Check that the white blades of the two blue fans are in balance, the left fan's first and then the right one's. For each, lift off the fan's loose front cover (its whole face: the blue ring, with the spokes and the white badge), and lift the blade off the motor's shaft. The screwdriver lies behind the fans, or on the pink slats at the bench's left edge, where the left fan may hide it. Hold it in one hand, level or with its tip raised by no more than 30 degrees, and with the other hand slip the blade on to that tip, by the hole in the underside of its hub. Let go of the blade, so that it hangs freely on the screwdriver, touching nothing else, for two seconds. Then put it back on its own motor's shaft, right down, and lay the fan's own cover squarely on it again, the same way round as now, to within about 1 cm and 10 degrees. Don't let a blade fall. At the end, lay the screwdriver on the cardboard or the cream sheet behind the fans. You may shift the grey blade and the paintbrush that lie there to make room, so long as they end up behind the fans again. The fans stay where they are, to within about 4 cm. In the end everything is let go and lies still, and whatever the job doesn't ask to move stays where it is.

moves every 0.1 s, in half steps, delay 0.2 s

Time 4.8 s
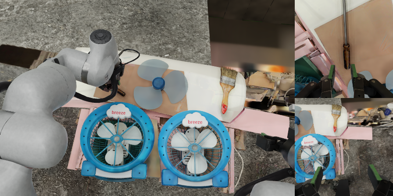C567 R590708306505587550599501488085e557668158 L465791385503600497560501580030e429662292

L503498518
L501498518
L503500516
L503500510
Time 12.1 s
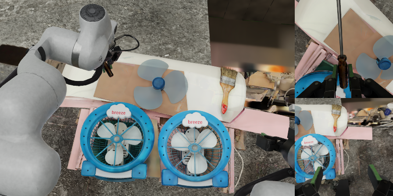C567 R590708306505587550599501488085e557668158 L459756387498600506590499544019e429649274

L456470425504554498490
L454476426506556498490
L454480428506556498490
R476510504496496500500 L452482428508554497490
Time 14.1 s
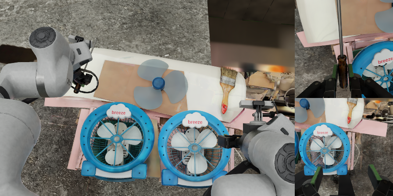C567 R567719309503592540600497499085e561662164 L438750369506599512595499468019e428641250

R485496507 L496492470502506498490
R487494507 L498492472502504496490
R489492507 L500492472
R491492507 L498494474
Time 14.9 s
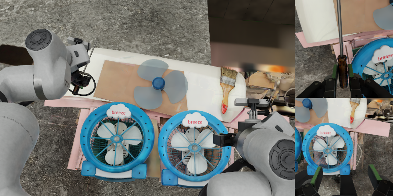C567 R564719310502592539600498499085e562661165 L438750366508599513594497466019e429641248

hold
L504502502
L504504506
L504504506
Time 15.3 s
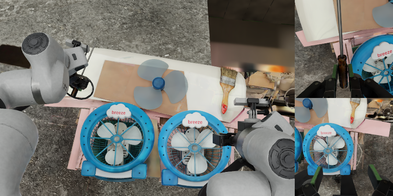C567 R564719311502592539600498499085e562661165 L437749364508599513594498465019e429640245

L502502506
L500502506
L500502506
L500502506
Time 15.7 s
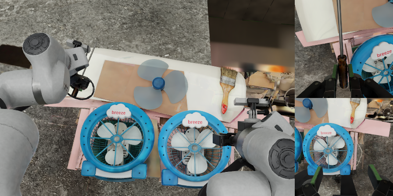C567 R564719311502592539600498499085e562661165 L437749364507599513594498465019e430640245

L500502506
L500500506
L500500506
L500498506
L500498504
hold
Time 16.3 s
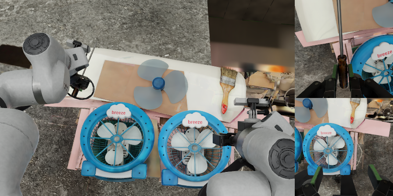C567 R564719311502592539600498499085e562661165 L437749365508599513594497465019e429640246

hold
hold
R474512504496496498500 L491498491500510500490
R447522508492492499500 L480498482502520500490
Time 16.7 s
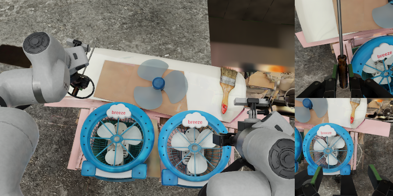C567 R564719311502592539600498499085e562661165 L438749365508599513594497465019e429641246

R423532512488490497500 L472498476502528500490
R413540517486490497500 L465498467504534500490
R409540522486490497500 L462498459504536500490
R412540525486490499500 L464496453504536498490
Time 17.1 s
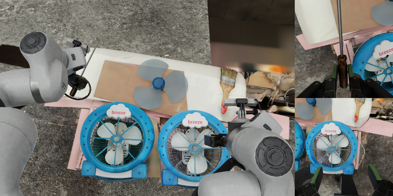C567 R557722310502593537600497503085e563659167 L436749365509599513590497458019e429640246

R410538528484490499500 L466494451504536498490
R410538528484490499500 L468494448504536498490
R410538528484490499500 L469494446502536498490
R408538528484490499500 L471494446502538498490
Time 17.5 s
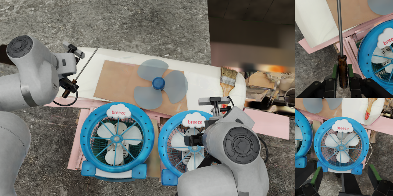C567 R543727312501595531600496509085e563654174 L430749363512598514582498443019e428640244

R408540528484490499500 L473494446502538498490
R408538528484490499500 L475496446502538496490
R408540530484490499500 L475496446502538496490
R406540530484490499500 L477498446502538496490
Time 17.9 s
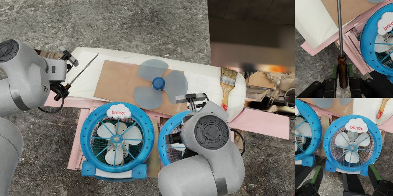C567 R529733314501597524599495516085e562647186 L424749359515598513570499429019e427640241

R406540530484490499500 L480498448501536494490
R406540528484490499500 L482498447501538494490
R406542528484490499500 L482498447501538494490
R408540528484490499500 L482498449501538494490
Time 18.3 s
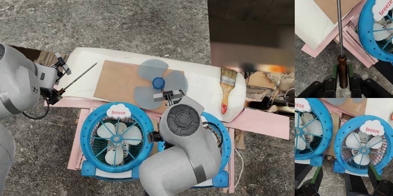C567 R515738317500598518598496522085e560643199 L419749355519598511557499418019e427640239

R408542530484490497500 L484498449501538494490
R410544532486490497500 L484498449501538494490
R414544531486490495500 L484498451501538494490
R416550531488492495500 L484498451501538492490
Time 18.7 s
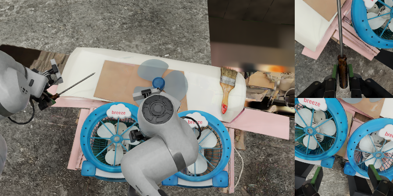C567 R501744318499599511596498527085e557641212 L414749351522597509542499409019e425640238

R418556531488492495500 L484498451501538492490
R422558529490494497500 L484498451501538492490
R424566530492496497500 L484496453501538492490
R428570530494498499500 L484496455501538494490
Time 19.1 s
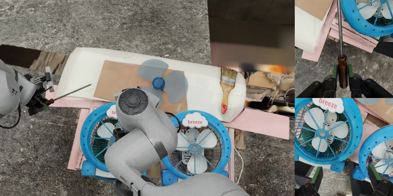C567 R490750320500600506595498531085e554641224 L410750347524597506528499404019e424640237

R434572530 L484494457501536494490
R452554526 L493494464500528496490
R460548523 L491494465500528496490
R468542523 L489494467500528496490
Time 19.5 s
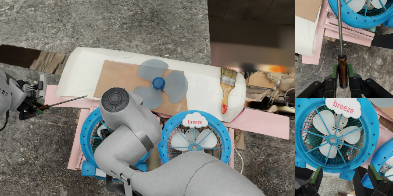C567 R479760322500600503594499533085e551643239 L405750343528596503512500401019e423640237

R472538520 L485492465500530496490
R477534518 L485492469498526498490
R481530518 L490494473498522498490
R485526517 L492494477498518500490
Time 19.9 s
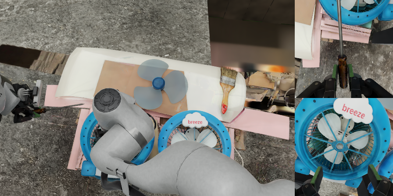C567 R474764323500600502594500533085e549646245 L404750340530595501502501400019e423640236

R489524517 L494496476498516500490
R491522517 L494496476496516500490
R493520517 L496496476496514498490
R493520517 L494496478496514498490
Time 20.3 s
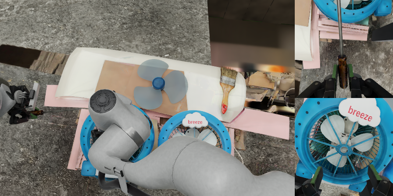C567 R471768324499600502594500533085e548647249 L402750339530595500495501400019e422640236

R497516514 L496496480498512498490
R499514514 L497496482496512500490
R501514514 L499498482496510500490
R503510516 L499496484496510500490
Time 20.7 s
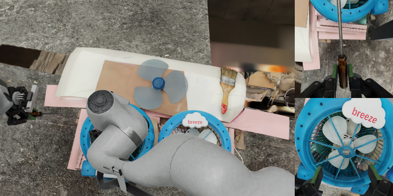C567 R469769324499600502594500533085e547648251 L401750338531595499492502400019e422640236

R505510516 L501498484496508500490
R507508515 L501498484496508500490
R507508513 L501498488498506500490
R509508513 L501496492
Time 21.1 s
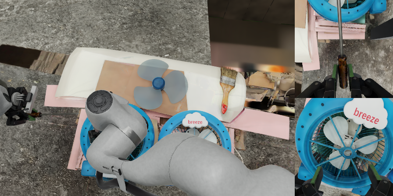C567 R469770324499600502594500533085e547649252 L401750337530595497490501401019e422640236

R509508513 L502496496
R507508511 L502496496
R505506510 L502496498
R500502506
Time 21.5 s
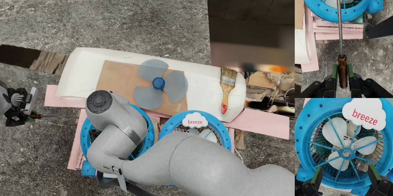C567 R470770325500600503594499533085e547649252 L401750336530595496488500401019e421640236

hold
hold
hold
L500504498
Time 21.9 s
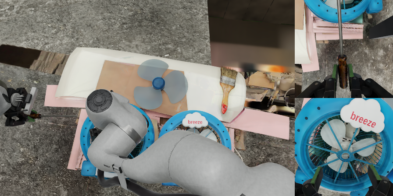C567 R470771326501600503594498533085e546649253 L401749336530595496488500401019e421640235

L500504498
L500504498
L500504498
L500504498
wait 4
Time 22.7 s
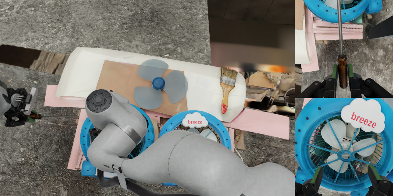C567 R469771326501600503594498533085e546649253 L401750336531595496488500401019e421640235

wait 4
R504520498
R506542498500498498500
R506558498
R502566500
R496564500
R494554500
R492544501
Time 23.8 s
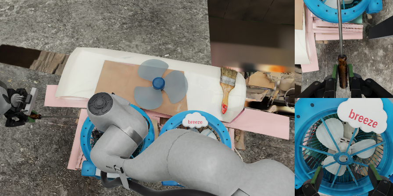C567 R471777326502600503594497533085e546651255 L401750336530595496488500401019e421640235

R492534501
R492528501
R494524500
R494520500
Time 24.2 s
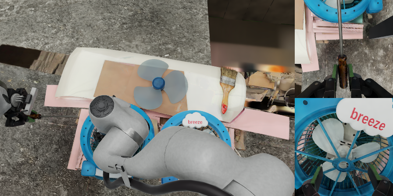C567 R471782326502600502594497534085e545653259 L401750336530595497488500401019e421640235

R494518499
R494516499
R494514499
R494514499
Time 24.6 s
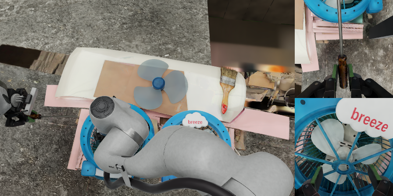C567 R471784326502600502594497533085e544653260 L401750336530595497488500401019e421640235

R494516499
R494518499
R496520498
R496516498
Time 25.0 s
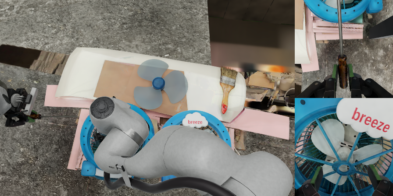C567 R471785326502600503594497534085e544654260 L401750336530595497488500401019e421640235

R496512500
R496508500
R496506500
R496504500
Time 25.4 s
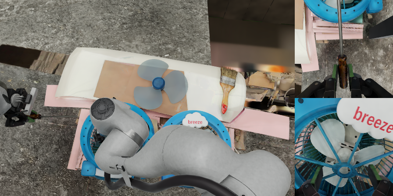C567 R471786326502600503594497534085e544654261 L401750336530595497488500401019e421640235

R496504500
R498504500
R500504498
hold
hold
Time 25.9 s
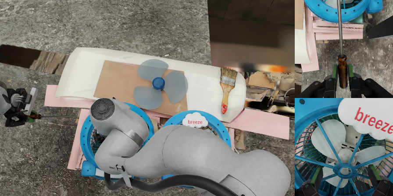C567 R470786326501600503594498534085e544654261 L401750336530595497488500401019e421640235

hold
R500500500500500500460
R500500500500500500460
R500500500500500500460
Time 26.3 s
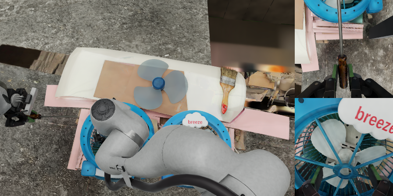C567 R470787326501600503594498534084e544655261 L401750336530595497488500401019e421640235

R500500500500500500460
R500498500500500500460
R500500500500500500460
R500500500500500500460
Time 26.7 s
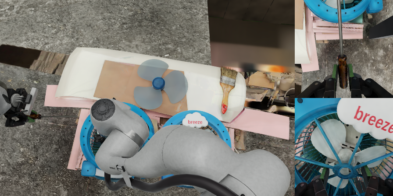C567 R470787326501600503594498534063e544654261 L401750336530595497488500401019e421640235

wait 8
R500456500
R498412498
R513376493
R531350487
R563378481500498496490
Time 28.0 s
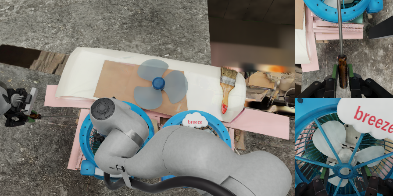C567 R470781327501600504595498532063e545652257 L401750336530595497488500401019e421640235

R590418474502496496490
R606458469
R613482465500496496490
R614488466502496498490
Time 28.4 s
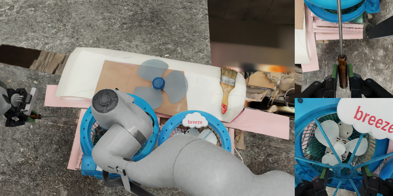C567 R478767327502600506595496532063e549646247 L401750336530595497488500401019e421640235

R608486471504496500490
R606484473506496501490
R606482473506496501490
R606480475508496501490
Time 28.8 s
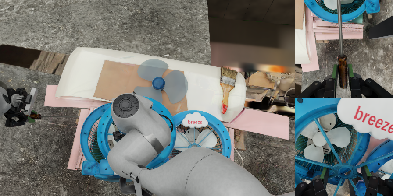C567 R493768323504600506594494532063e552643237 L401750336530595497488500401019e421640235

R606480475508496501490
R606482475508496501490
R604482475508496501490
R602482475508494499490
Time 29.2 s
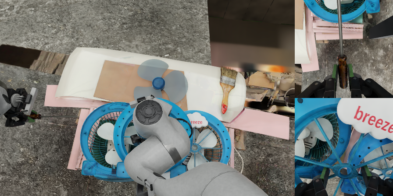C567 R508767321504600509594493532063e555641228 L401750336530595497488500401019e421640235

R602482477508494499490
R600482478508496501490
R600484478508496501490
R603486479508496501490
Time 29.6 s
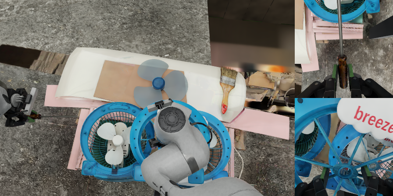C567 R523767319505599512594491533063e558640218 L401750336530595497488500401019e421640235

R601486480508496501490
R571486484506496501490
R553504490504496502490
R536520497504496502490
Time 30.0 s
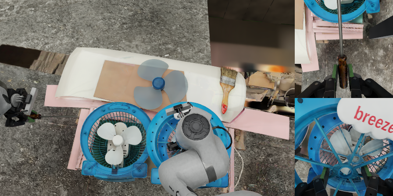C567 R537766316505599514594490533063e560640212 L401750336530595497488500401019e421640235

R530530502
R526528504
R519528508
R513526511
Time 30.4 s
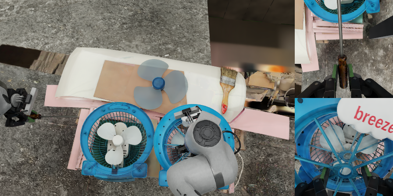C567 R541769315505599516594490532062e561641210 L401750336530595497488500401019e421640235

R509520511
R509516511500494498490
R509512511500494498490
R509506511502494498490
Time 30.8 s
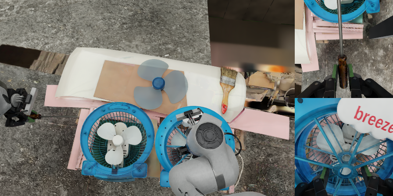C567 R542773315504599516594491532062e560640213 L401750336530595497488500401019e421640235

R507502511
R507500509
R507498509
R507498507
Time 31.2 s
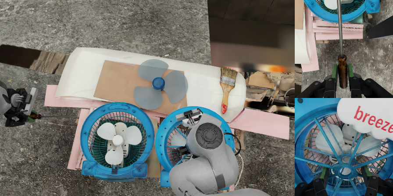C567 R542775315504599516594491533062e560640215 L401750336530595497488500401019e421640235

R507498507
R507498507
R504498506
R500502504
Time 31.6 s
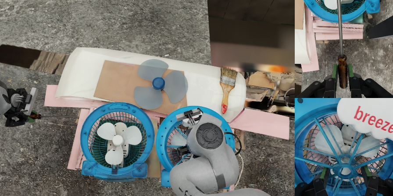C567 R543774316504599517594490534062e560640215 L401750336530595497488500401019e421640235

R498504504
R498508504
R498510504
R498510504
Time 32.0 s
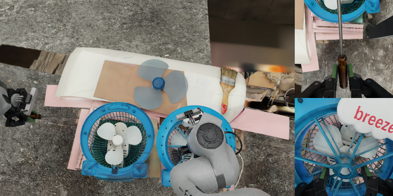C567 R543775316505598517593490535062e560640216 L401750336530595497488500401019e421640235

R498510504
R498510504
R498510504
R498506502
